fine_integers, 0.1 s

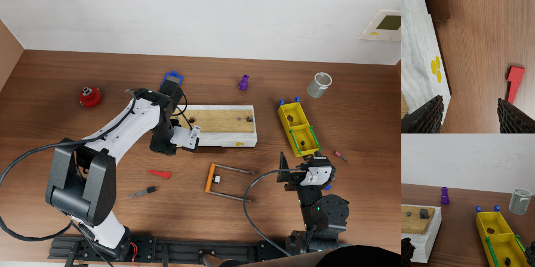R 240 -244 186, 100 6 -8, 7 -100 7, 89. L 291 120 96, -1 -10 -99, -99 13 0, 43. Camera -32 33 836, 45 0 -89, 3 -100 2
24016,-24370,18565,22970,1454,21332,8920,29141,12030,9632,20162,-23044,1076,4309

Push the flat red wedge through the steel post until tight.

24016,-24370,18565,22960,1455,21343,8920,26697,14560,8906,19891,-23924,529,4200
